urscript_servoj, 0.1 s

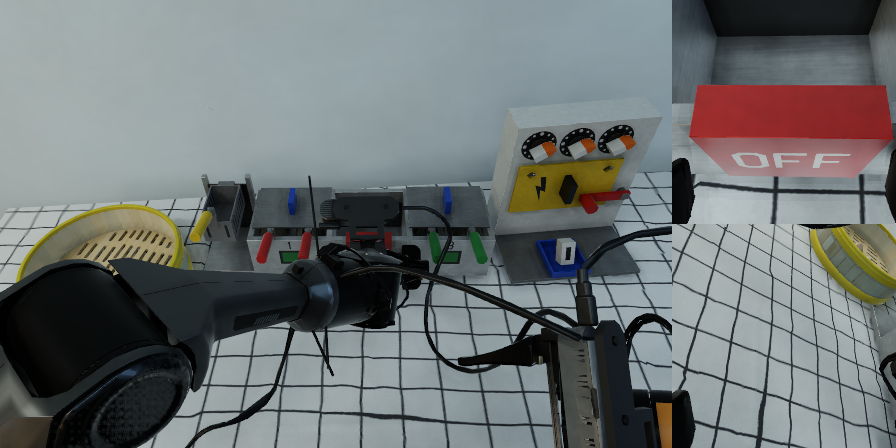R joints 14 66 -18 -85 -50 14, 181 -77 155, 30 86 -41, 83 -1 56, 85. L joints -45 124 -83 71 33 -99, 446 -4 52, 73 -5 -68, -6 -100 1, 80. Camera 5 20 564, 71 3 -70, -1 -100 -5
servoj([0.2508, 1.1533, -0.3152, -1.4856, -0.8777, 0.2413]) # right
rq_move(37) # right
servoj([-0.7788, 2.1685, -1.4453, 1.2400, 0.5704, -1.7298]) # left
rq_move(50) # left

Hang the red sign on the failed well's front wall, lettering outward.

servoj([0.1871, 1.0424, -0.1753, -1.1418, -0.7754, 0.1838]) # right
rq_move(36) # right
servoj([-0.8386, 2.0378, -1.3376, 1.1911, 0.6227, -1.7122]) # left
rq_move(46) # left
